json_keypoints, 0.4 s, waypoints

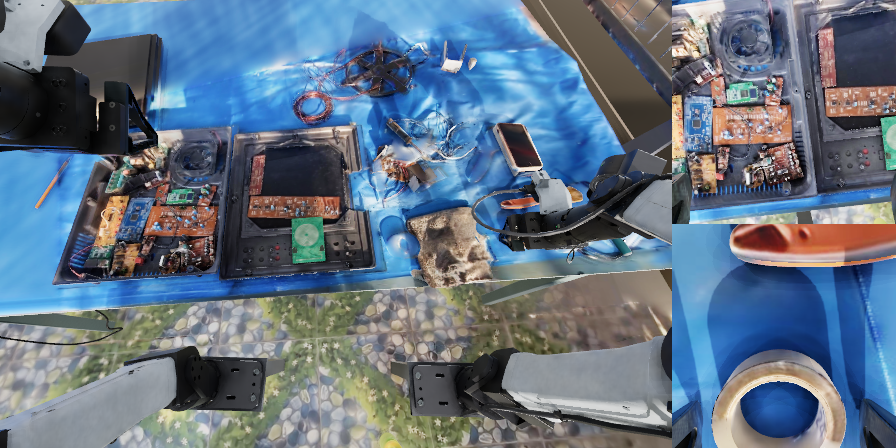R 276 -375 16, 25 1 -97, 7 -100 1, 78. L 273 271 301, 45 0 -89, -2 -100 -1, 98. Camera 53 -1 547, 42 1 -91, 2 -100 -1
{"right": {"points": [245.8, -376.6, 132.6, 272.3, -326.2, 16.1, 279.4, -424.3, 16.8]}, "left": {"points": [218.6, 270.6, 407.8, 272.2, 211.9, 300.3, 274.1, 329.5, 301.4]}}

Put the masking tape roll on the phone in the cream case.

{"right": {"points": [247.5, -377.9, 128.6, 273.9, -326.9, 12.4, 281.0, -424.8, 12.5]}, "left": {"points": [217.6, 269.8, 406.9, 271.9, 210.9, 299.8, 273.8, 329.1, 301.0]}}
